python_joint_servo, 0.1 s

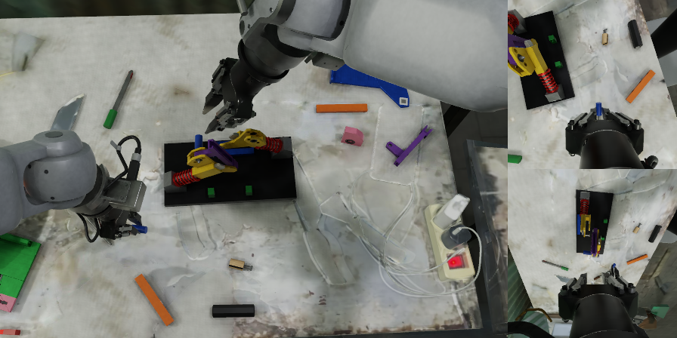R joints 61 66 -100 89 -103 20 47, 484 46 253, -3 47 -88, -99 -11 -2, 32. L joints 133 39 -74 -110 -33 26 43, 371 192 49, -3 -16 -99, -97 24 0, 12. Camera 119 -7 996, 35 -2 -94, -5 -100 0
right.servo_j([1.072, 1.160, -1.748, 1.550, -1.796, 0.353, 0.812])
right.gripper.move(0.032)
left.servo_j([2.328, 0.681, -1.296, -1.928, -0.578, 0.453, 0.756])
left.gripper.move(0.012)

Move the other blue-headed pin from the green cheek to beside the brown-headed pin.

left.servo_j([2.367, 0.717, -1.309, -1.920, -0.590, 0.467, 0.727])
left.gripper.move(0.000)
